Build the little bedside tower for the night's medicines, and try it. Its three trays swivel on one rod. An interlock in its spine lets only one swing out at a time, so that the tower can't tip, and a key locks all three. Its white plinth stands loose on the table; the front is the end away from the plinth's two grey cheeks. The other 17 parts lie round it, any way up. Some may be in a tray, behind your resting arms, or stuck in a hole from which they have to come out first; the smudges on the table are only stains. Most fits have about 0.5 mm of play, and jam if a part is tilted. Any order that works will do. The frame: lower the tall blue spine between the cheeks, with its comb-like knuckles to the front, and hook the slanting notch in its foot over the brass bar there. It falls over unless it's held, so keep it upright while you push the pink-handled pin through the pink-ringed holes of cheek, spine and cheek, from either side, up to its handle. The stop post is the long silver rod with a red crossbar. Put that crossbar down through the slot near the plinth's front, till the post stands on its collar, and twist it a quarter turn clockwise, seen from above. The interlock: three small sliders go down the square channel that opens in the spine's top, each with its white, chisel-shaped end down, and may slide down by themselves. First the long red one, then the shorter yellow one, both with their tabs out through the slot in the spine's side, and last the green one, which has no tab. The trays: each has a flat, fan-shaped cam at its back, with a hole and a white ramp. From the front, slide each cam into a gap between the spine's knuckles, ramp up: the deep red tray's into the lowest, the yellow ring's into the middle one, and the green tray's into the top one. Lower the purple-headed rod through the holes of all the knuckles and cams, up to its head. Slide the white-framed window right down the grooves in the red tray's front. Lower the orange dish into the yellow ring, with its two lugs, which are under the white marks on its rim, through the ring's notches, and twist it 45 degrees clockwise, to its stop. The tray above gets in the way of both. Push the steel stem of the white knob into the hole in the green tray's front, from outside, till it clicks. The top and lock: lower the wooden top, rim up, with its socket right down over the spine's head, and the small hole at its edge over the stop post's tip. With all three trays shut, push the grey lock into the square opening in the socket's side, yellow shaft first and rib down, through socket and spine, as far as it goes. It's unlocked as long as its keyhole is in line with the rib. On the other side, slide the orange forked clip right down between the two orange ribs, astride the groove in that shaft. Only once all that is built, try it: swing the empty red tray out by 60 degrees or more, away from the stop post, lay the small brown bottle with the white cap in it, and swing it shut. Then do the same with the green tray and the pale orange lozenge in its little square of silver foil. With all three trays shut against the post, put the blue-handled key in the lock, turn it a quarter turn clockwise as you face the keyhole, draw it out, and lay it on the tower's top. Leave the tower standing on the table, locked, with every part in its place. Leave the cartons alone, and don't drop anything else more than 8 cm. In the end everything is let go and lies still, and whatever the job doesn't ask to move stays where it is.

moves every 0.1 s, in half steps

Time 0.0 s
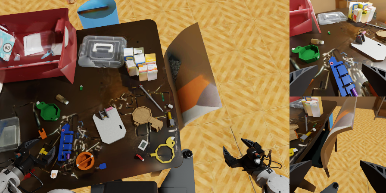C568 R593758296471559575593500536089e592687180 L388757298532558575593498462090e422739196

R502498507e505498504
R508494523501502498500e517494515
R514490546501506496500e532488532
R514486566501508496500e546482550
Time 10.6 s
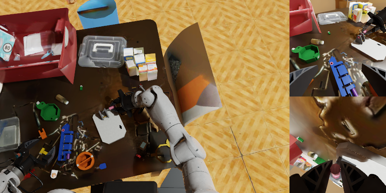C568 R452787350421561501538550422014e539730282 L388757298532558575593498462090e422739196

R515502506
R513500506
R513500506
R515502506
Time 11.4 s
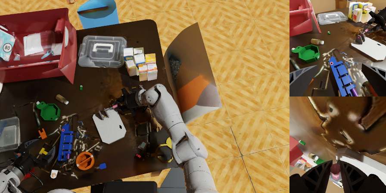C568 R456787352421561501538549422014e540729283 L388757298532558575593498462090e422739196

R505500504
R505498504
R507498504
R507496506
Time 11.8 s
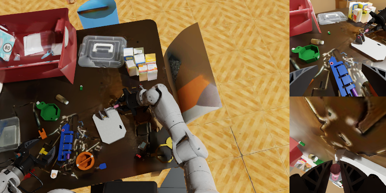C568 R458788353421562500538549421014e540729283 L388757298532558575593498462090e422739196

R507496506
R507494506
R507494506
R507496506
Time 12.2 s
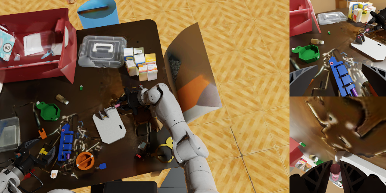C568 R459788353421562500538549421014e541728284 L388757298532558575593498462090e422739196

R507496504
R505496504
R501494504
R497494503
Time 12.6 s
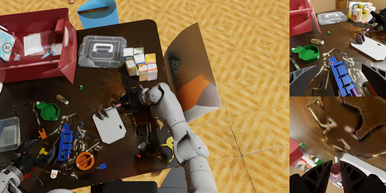C568 R461788354421562501538549421014e541728284 L388757298532558575593498462090e422739196

R498494501
R496494501
R496494501
R496494501
R496494501
R496494501
R496496499
R498496499
hold
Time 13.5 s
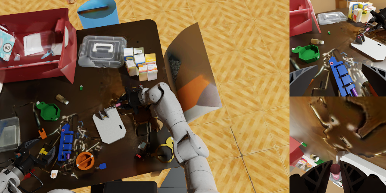C568 R460787354421561501538550422014e541728284 L388757298532558575593498462090e422739196

hold
hold
L499504502498500501500e496498499
L497514503494502507500e488496499
L494526507487506515500e473490499
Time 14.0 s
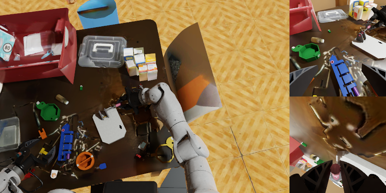C568 R460787354421561501538549422014e541728284 L388759299530562573592500462090e420738196

L491538510479510521500e459484499
L487550509475512530500e446478499
L481558507471516537500e438472499
L478564504467520545500e429464503
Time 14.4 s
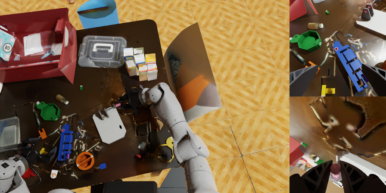C568 R460787354421561501538549422014e541728284 L384770300519580557587513453090e409733196

L468564503466524553500e421456507
L461562499467528559500e418448512
L453556497467532565500e416440518
L449546498470540570500e416434524
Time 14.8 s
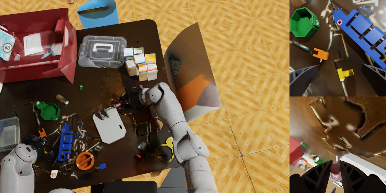C568 R460787354421561501538549422014e541728284 L374782301488593536564535432090e393723199

L449534502473546573500e418428533
L455522506476552576500e422424540
L465512513479560575500e430420549
L480504519482566572500e436418559
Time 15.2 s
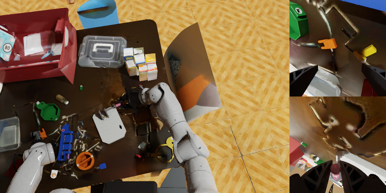C568 R460787354421561501538549422014e541728284 L364785304451580535510545411090e378708208

L497498524485570567500e444418565
L518498524489576561500e455420570
L540502520489580555500e464424575
L557510506486582548500e474430578
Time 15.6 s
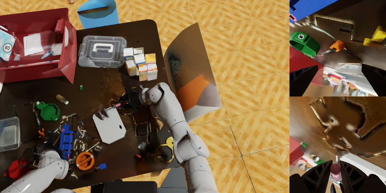C568 R460787354421561501538549422014e541728284 L369784309446559560445530422090e369693222

L568512496487582540500e482434578
L574518480487578532500e491440576
L577524464485572525500e498448574
L571516464486568519500e502454567
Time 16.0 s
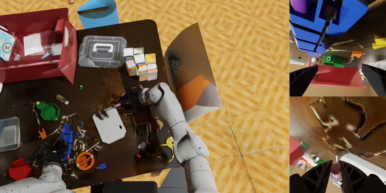C568 R460787354421561501538549422014e541728284 L384786306473556578408509462090e367681236

L567522448484560512500e505462562
L551520444485550510500e508468552
L543512452488542507500e509476542
L530510461491530504500e506484531
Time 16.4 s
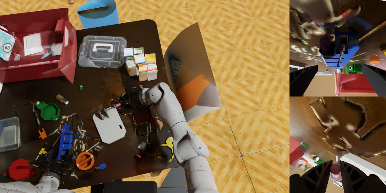C568 R460787354421561501538549422015e541728284 L395789296496562579400501495090e368675246

L515504475495516503500e505492518
L505502489498506501500e502498509
L501502496
hold
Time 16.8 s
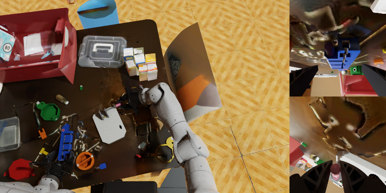C568 R460787354421561501538549422015e541728284 L396790294500563578400500500090e369674248

hold
hold
L500508508500500500480
L499516516500500500480
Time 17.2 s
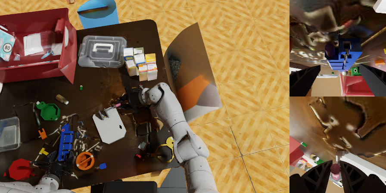C568 R460787354421561501538549422015e541728284 L396791295500563577400500500076e368675246

L498510514500498500489
L498512514
L499516518e492522454
L496512515e495520459
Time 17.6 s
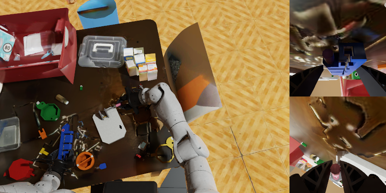C568 R460787354421561501538549422015e541728284 L396794298500564577400500500071e367678240

L498508522
L499514525
L499510518
L498504514
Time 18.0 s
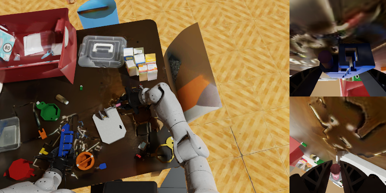C568 R460787354421561501538549422015e541728284 L396797301499564577400500499071e367682234

L499504510
L498500506502500501460
L499498504502500501460
L499500502502500501460
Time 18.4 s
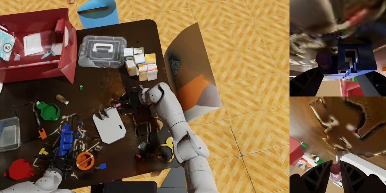C568 R460787354421561501538549422015e541728284 L396797302499563577400500499058e367684232

L499500502502500501460
L499500502500500500460
hold
hold
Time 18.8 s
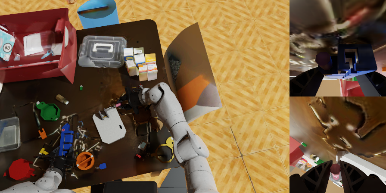C568 R460787354421561501538549422015e541728284 L396797302499563578400500499058e367683233

L498490499
L498480499
L502472501
L504472501
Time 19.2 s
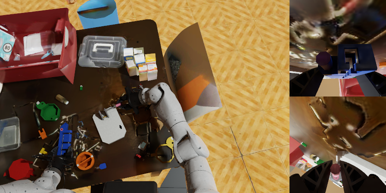C568 R460787354421561501538549422015e541728284 L395793302499563578400500499058e367678240

L504470501
L504468501
L503468503
L501468504
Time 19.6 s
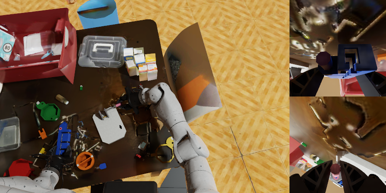C568 R460787354421561501538549422015e541728284 L396787302499563577400500499058e369671248

L501468504e507466512
L503474505e503474497
L502482507
L502490507
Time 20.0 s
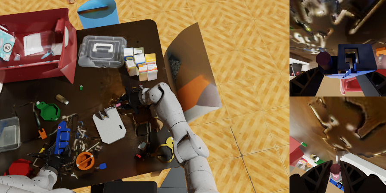C568 R460787354421561501538549422015e541728284 L396784302499563577400500499058e370667250

L501496502
L501498502
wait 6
L502498507499504502490e503496505
L507496521498516506490e508484517
L510494538494532513490e516468532
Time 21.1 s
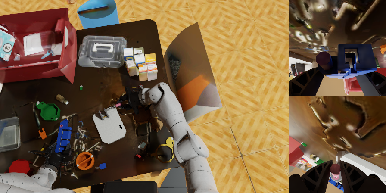C568 R460787354421561501538549422015e541728284 L398783304504565576400497508058e372664252

L512492553490544520490e528454547
L513486564487554525490e539440559
L514484566481562530490e554432567
L512482566476562535490e567428571
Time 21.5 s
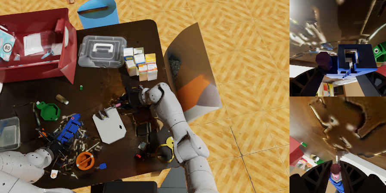C568 R460787354421561501538549422015e541728284 L401782315520577561413485548058e380653264

L509476565471560537490e582426571
L508468560466558540490e595428567
L507456556465552542490e608432560
L513446549465544542490e614438551
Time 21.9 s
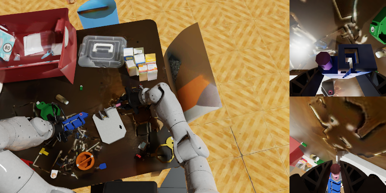C568 R460787354421561501538549422015e541728284 L403776324514594530444483581058e399639276

L517438542465536542490e619448542
L525434536468528539490e617458533
L534436528471520535490e610468523
L539442517476514533490e598478515
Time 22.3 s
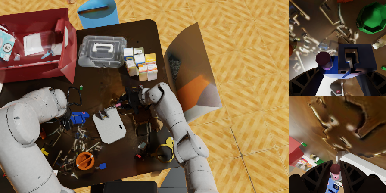C568 R460787354421561501538549422015e541728284 L409764329492600505463493593058e421631283

L538450511482510526490e583484509
L531464507487506517490e563490505
L519478505493502510490e537496502
L505490504498500506490e515498500
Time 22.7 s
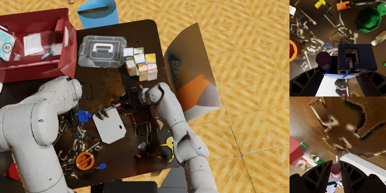C568 R460787354421561501538549422015e541728284 L414758330481598497467497594058e432629284

hold
hold
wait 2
L495498503499500504490e507504504
L489494509492500512490e521512512
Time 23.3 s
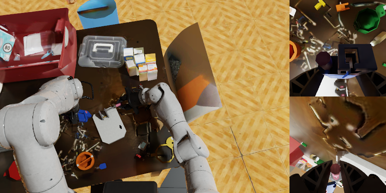C568 R460787354421561501538549422015e541728284 L413757330478598495467497594058e434630284

L485488517485500523490e541524524
L494482527483500531490e560538532
L513478535482498534490e573548535
L539478538484496535490e582560534
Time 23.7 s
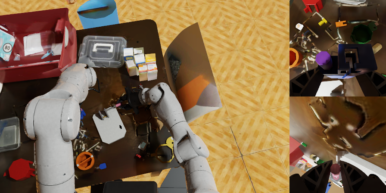C568 R460787354421561501538549422015e541728284 L413752335458589483463501593058e446637290

L569486536487496532490e585566528
L596496527490496526490e583570522
L613506518495494519490e577568514
L614514508497494512490e565560506
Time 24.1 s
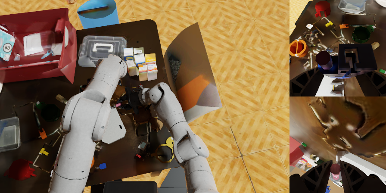C568 R460787354421561501538549422015e541728284 L433750340445580474458500591058e461649293

L596516500498496506490e549548502
L561514497e529530500
L523506498e513514499
L504502499
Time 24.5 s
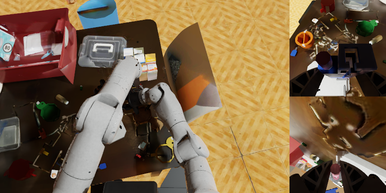C568 R460787354421561501538549422015e541728284 L443752339444578473457499590058e467655293

hold
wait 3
L498504501
L497508503499500502490
L497508503
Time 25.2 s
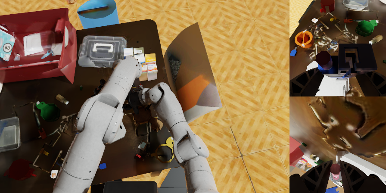C568 R460787354421561501538549422015e541728284 L443753340444578473456500590058e467656294

L499508502
L500506500
L498506499
L498508499
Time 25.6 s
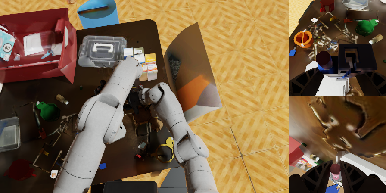C568 R460787354421561501538549422015e541728284 L443754340443578473457499590058e467657294

L500508500
L500506500
L500506500e488504507
L498506499e488504507
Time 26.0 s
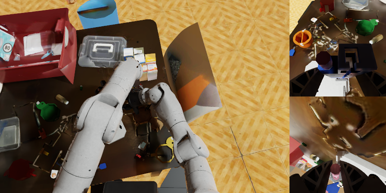C568 R460787354421561501538549422015e541728284 L443755340443578473457499590058e466658295

L500506500
L500506500
L500508500
L500508500
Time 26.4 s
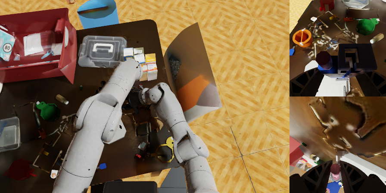C568 R460787354421561501538549422015e541728284 L443756340443578473457499590058e466658295

L500506500
hold
hold
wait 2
L498506501
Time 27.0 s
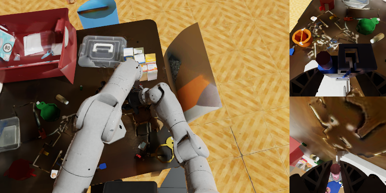C568 R460787354421561501538549422015e541728284 L443757340443578473457499590058e466659295

L499510502
L500510500
L500508500
L500508500
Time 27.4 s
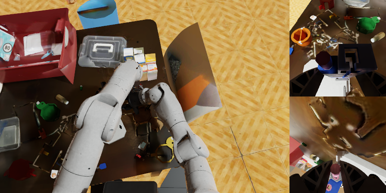C568 R460787354421561501538549422015e541728284 L443759340443578473457499590058e465660296

L498508499
L498508499
L500508500
L500508500
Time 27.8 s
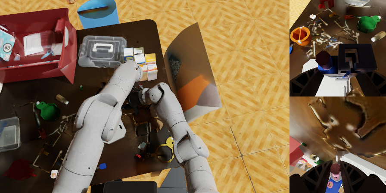C568 R460787354421561501538549422015e541728284 L443760340443578473457499590058e465661296

L500506500
L498506499
L498506499
L500508500
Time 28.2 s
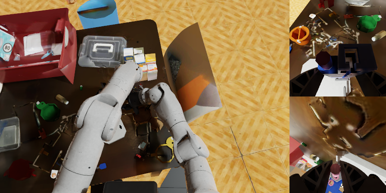C568 R460787354421561501538549422015e541728284 L443762340443578473457499590058e465662297

L500508500498500499490
L498508499
L498506499
hold
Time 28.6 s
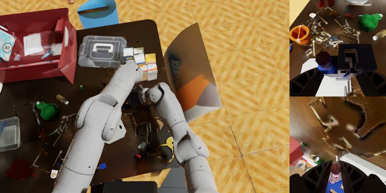C568 R460787354421561501538549422015e541728284 L443763340444578473457500590058e465664297

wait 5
L500502500
L500506500
L500508500
L501508498
